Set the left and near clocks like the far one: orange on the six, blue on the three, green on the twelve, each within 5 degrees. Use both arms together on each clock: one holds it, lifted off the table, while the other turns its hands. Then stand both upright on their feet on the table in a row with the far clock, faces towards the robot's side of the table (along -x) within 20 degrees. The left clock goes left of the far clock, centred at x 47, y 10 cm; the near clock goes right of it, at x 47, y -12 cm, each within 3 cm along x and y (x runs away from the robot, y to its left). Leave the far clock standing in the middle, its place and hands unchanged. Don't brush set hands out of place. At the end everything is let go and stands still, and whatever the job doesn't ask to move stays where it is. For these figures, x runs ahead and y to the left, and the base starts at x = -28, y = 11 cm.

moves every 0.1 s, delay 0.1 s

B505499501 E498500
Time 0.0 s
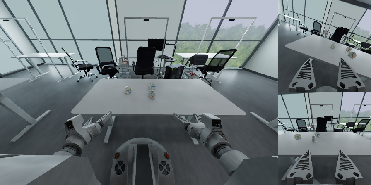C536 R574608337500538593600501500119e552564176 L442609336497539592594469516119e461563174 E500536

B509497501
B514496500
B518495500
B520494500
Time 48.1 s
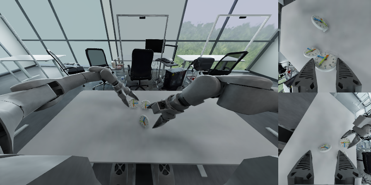C536 R521605327462587531470456585116e627548277 L490626380549587507416549478098e408532309 E500536

R500503509511487487500 L499510498
R495511512508490491500 L499509498
R493514511504495496500 L499509499
R492513508 L499508499
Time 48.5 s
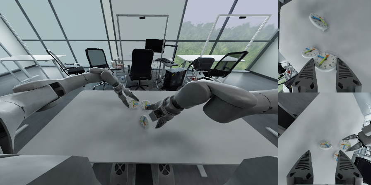C536 R521609330470588536453453575119e624547283 L490628380549587507416549478098e409533309 E500536

R495508504e498496505 L499507498
R498504500e500492504 L499507498
R500497504 L499507499
L499507499
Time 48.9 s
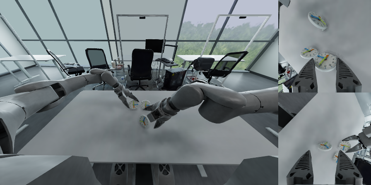C536 R519611331470588536453453575119e623547284 L490630380549587507416549478098e409534309 E500536

L499506498
L499505498
L499504499
L499503499
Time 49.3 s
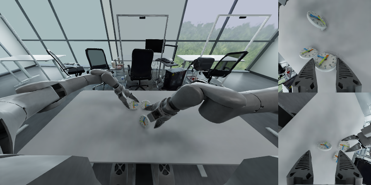C536 R519611331470588536453453575119e623546284 L490631380549587507416549478098e409534309 E500536

L499503499
L499503499
L499502499
hold
hold
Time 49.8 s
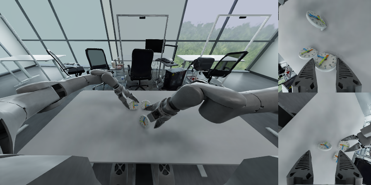C536 R519611331470588536453453575119e623547284 L490632380548587507415549478098e409534309 E500536

hold
R497506503 L500500500500500500515
R494512505 L500500500500500500515
R490523508 L500500500500500500513
R487531510500501500500
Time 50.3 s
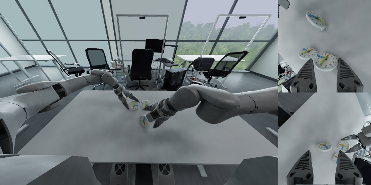C536 R518616334470588537453452574119e621549286 L490632380548587507415549478110e409534309 E500536

R490522505
R491520504 L498498500
R490526509 L497495499
R490527507 L492484497
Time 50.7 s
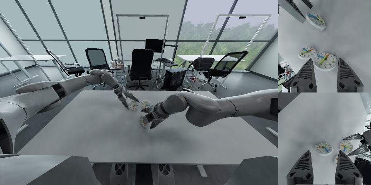C536 R514625338470588538454452575119e618553287 L489632380548588507415548478110e408533308 E500536

R492522505 L490472494
R495514502 L489469493
R497509499 L491473493
R497505498 L493478494
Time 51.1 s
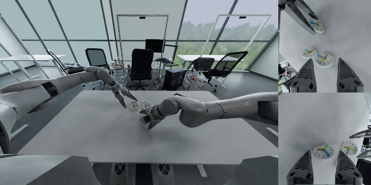C536 R512631340470588538454452575119e616557288 L485623376548588506415548478110e404530305 E500536

R498504499 L494481496
R498504499 L496484497
R499503499499500500460 L498486498
R499502498499500500460 L499488498e495487497
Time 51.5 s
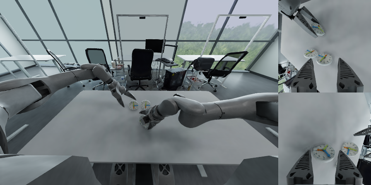C536 R512632340470588537454452575098e615557288 L482618373548588506415548478110e400527302 E500536

R499501499500500500470 L499489499e496486497
R499501499500500500473 L499486502
R499501498499500500473 L501488501
R499501498499500500473 L501491499
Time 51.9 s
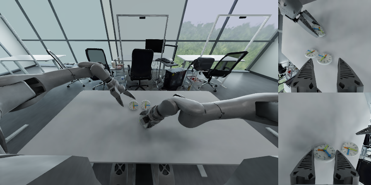C536 R511632340470588537454452575096e615557288 L481615373548588507415548478110e399524301 E500536

Re499505497 L500492498
Re499505497 L500493498
L501494500
L502495501e500493500
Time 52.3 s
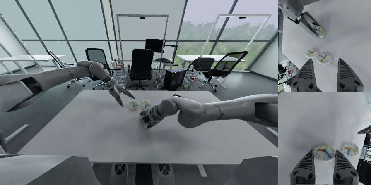C536 R511632340470588537454453575096e615558288 L481614372548588507415548478110e398523301 E500536

L503496501e500493500
L503493503
L503495502
L501498500
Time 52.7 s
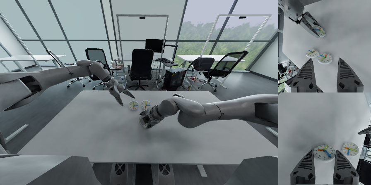C536 R511632340470588537454453575096e615558287 L481613372548587507415548478110e398522301 E500536

hold
hold
hold
hold
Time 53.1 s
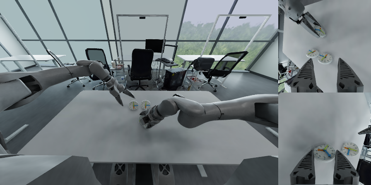C536 R511632340470588537454453575096e615558288 L481613372548587507415548478110e398522301 E500536

R501494500 L504498497497496497490
R501488500 L508497495494492495490
R503474503 L513496490487485491484
R505464507 L518494485482480487490
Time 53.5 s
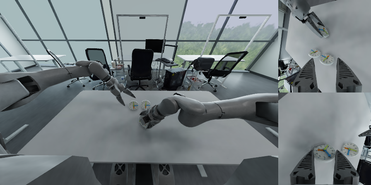C536 R512628338470589536453454576096e616556288 L486610370555583505423553463094e396523299 E500536

R517463516 L519495483480476485484
R528466522 L521495482478475484489
R540472527 L520496482477475485484
R546475531 L520495482478475485490
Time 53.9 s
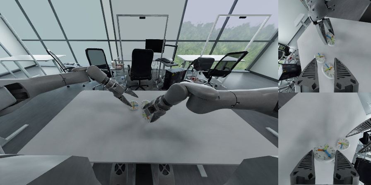C536 R521615344469588535453454575096e623548284 L496605364572569503456550425071e391524292 E500536

R551476534502502499490 L520495481478474485485
R551475534502502499490 L519497481477474485490
R546477532 L520497481477475485484
R542478530 L520496480478475485489
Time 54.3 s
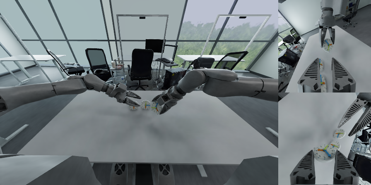C536 R539607356470588536454454576096e631539274 L506600358584552514499527404049e386525282 E500536

R529484520 L521496480478475485484
R519489513 L521496479478476484490
R509494506 L522495479478476484484
R504495504 L522494479478476484489
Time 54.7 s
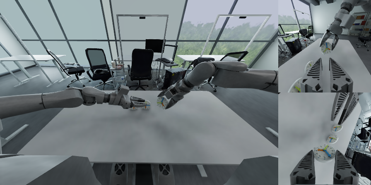C536 R547603361470588537455453576096e633536270 L516596351587538532537491408026e383525275 E500536

R502496502 L523493479478476484484
R502496502 L524491480479476483490
R501497502 L526490480479476483487
R501497502 L527488480479476483492
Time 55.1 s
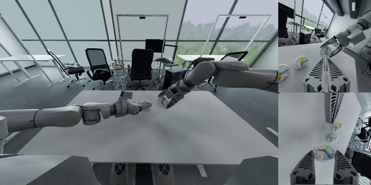C536 R547603361470588537455453576096e633535270 L524593345579532552561455435000e384532274 E500536

R501498502 L529491486483481485500e515552513
R501498502 L531495493486486487500e522558515
L531510499489492492500
L532508512495497495500
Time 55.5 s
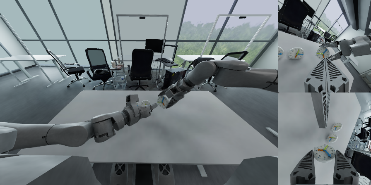C536 R548602361471588537454453576096e633535270 L535592343571532562564435460000e390549280 E500536

L528509521
L526507523
L520505518
L514503513
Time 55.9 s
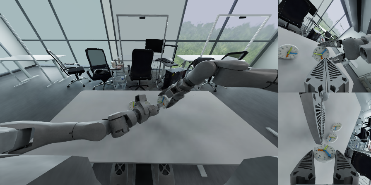C536 R548602362471588537454453576096e633535270 L545596350571531563563433462000e399558287 E500536

L506501507
L502500504
L500500503
L499500502
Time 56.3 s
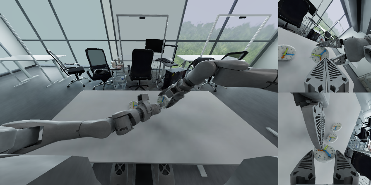C536 R548602362471588537454453575096e633535270 L547596352572531562563432462000e401560289 E500536

L499500502
L499500502
L499500502
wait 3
L502502503
L504504505
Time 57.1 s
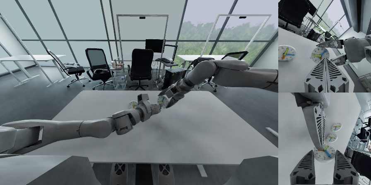C536 R548602362471588537454453575096e633535270 L546597353571531563563433462000e402560289 E500536

L506503505
L506502505
L506502504
L506501504
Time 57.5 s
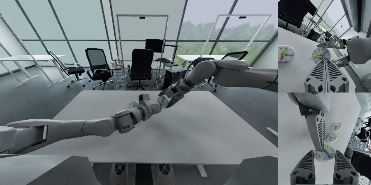C536 R548602362471588537454453575096e633535270 L548598355571531563563433462000e403561291 E500536

L506501503
L504500502
L503499500
hold
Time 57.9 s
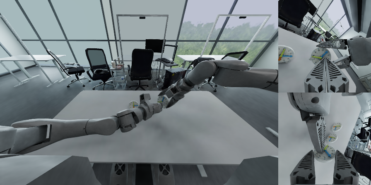C536 R548602362471588537454453575096e633535270 L550599356571531563563433462000e405562291 E500536

L501501499
L500504499
L499505498
L499507497
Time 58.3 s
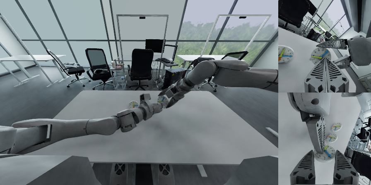C536 R548602362471588537454453575096e633535270 L550600356571531563563432462000e405562291 E500536

L498507498
L497508499
L496508499
L496507500
